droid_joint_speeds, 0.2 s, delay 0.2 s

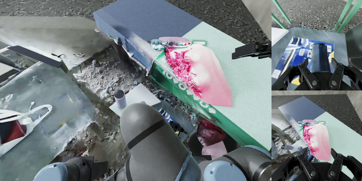R joints -71 -52 -112 -77 81 16, 370 -363 593, 50 1 -87, 1 -100 -1, 87. L joints -148 -145 -122 26 101 -19, 237 -233 8, 41 -31 -86, -59 -80 0, 87. Camera 73 9 917, 46 -1 -89, -1 -100 0

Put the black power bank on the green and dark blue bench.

[0.00, 0.00, 0.00, 0.00, 0.00, 0.00, 0.00, 0.00, -0.03, 0.01, 0.02, 0.00, 0.00, 0.00]
